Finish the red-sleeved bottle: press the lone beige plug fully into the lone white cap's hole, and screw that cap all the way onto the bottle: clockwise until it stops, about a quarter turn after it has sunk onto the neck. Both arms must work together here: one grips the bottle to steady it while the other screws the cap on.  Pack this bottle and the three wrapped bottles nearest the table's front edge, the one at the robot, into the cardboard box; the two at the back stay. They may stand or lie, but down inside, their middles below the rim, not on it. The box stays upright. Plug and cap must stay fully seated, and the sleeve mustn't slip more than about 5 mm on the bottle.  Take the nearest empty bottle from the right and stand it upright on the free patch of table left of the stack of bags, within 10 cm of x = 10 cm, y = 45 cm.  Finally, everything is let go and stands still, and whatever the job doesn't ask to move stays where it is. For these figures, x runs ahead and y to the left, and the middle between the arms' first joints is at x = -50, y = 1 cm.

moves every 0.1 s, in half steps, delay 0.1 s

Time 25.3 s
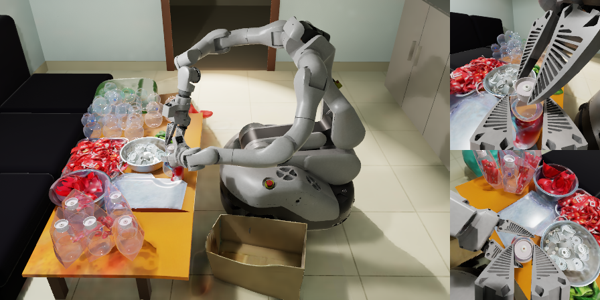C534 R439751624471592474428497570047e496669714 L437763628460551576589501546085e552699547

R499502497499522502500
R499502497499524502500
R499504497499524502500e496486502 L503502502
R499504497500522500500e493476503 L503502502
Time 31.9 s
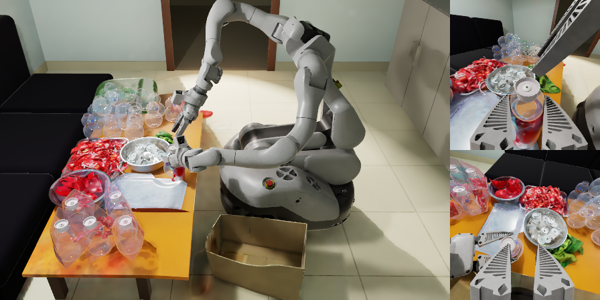C534 R442739638445583493482496598067e497630721 L441759620460550577589501545085e560697542

R491486624487494536500e542472614 L549484387500470500490
R493484625484494537500e547476602 L565510378499460494490
R489476616483494539500 L567518377498454492490
R492482618484498537500 L573524383498452492490
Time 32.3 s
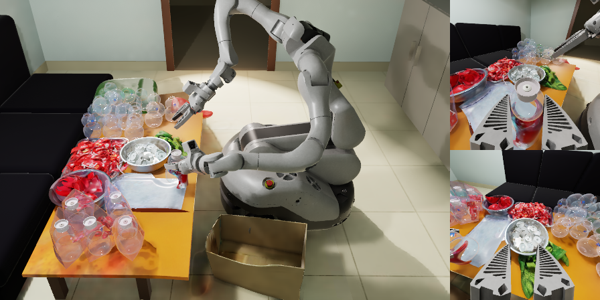C534 R439738666425564483477499597067e506629744 L447752594438548562572503569085e583694535

R495492624486500534500 L575526387500452493490
R501508630489506529507e620610651 L585536398503452492490
R502522648492512524507e693646667 L593542405503454492490
R509542671497520517511e730648634 L610556434504462493490
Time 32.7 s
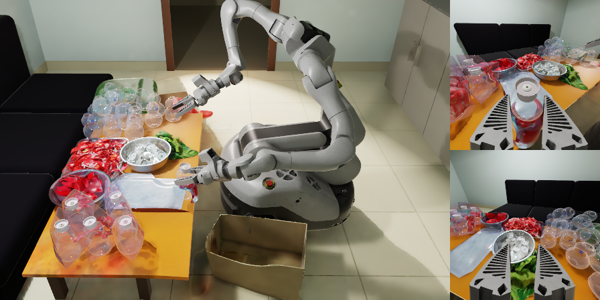C534 R438736684414547478475502597071e521638762 L458753572422549540547503588085e607692537

R515548679498526515508e723624585 L618568458503470495490
R521556681501530510513e681592542 L623576485502480497490
R525558667500530504510 L621578503502488497490
R523550644500526504513 L613574512501492498490
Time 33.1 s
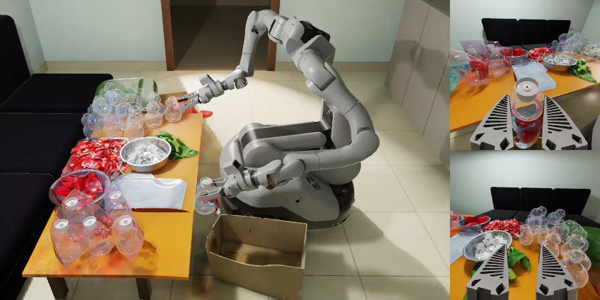C534 R440745718407537493493501600087e555659778 L483767564417550525530501596085e631691548

R522546634500526504510 L605570514501494498490
R522544620500522504512 L588560510
R523544606501518503508 L571548507
R524542590502516501508e512516500 L547532504
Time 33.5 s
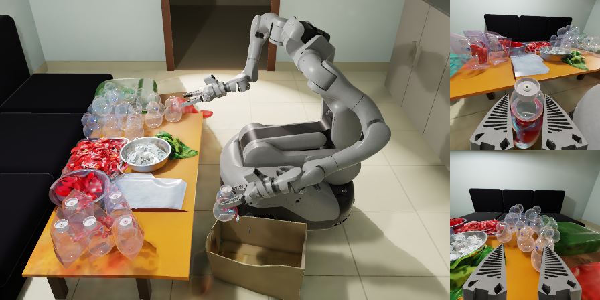C534 R443752743406533507508502600101e560662778 L500778567417550523527501596085e641689556

R518532573500514500505e510516499 L529522502500498500490
R528538553500510496505 L513510501
R513518532 L506506499
R505508515
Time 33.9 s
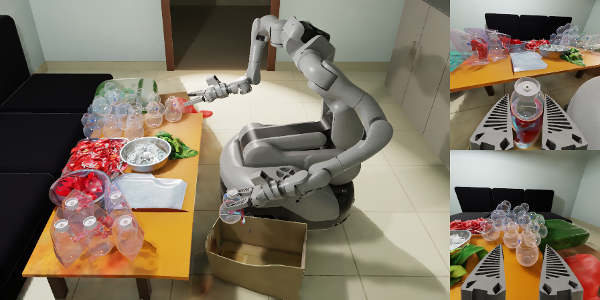C534 R445756753406532513515502599107e561664778 L503781567416550523527501596085e644689558

R503502507
hold
hold
hold
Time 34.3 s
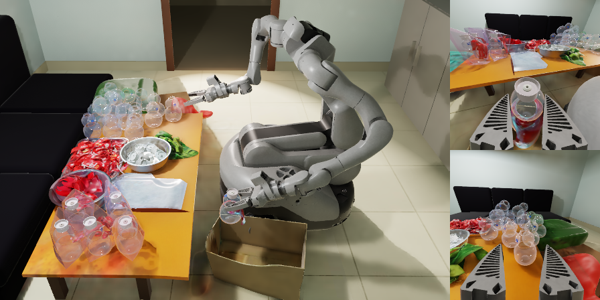C534 R446757754406532514515502599107e561664778 L504781567416550523527501596085e643689558

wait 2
L500512500
L500524500
L498554499
L496580500
L493606496
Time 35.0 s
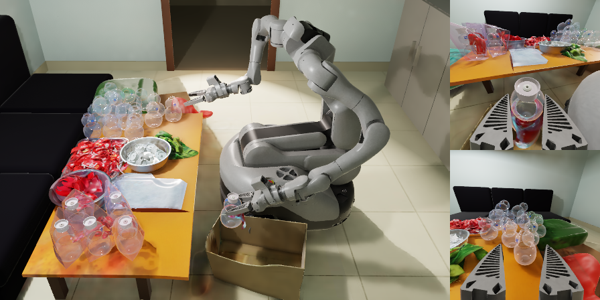C534 R446757754406533514515502599107e561664778 L505793568417551523527501596085e638695559

L492622495
L490628494
L487624494
L485604493
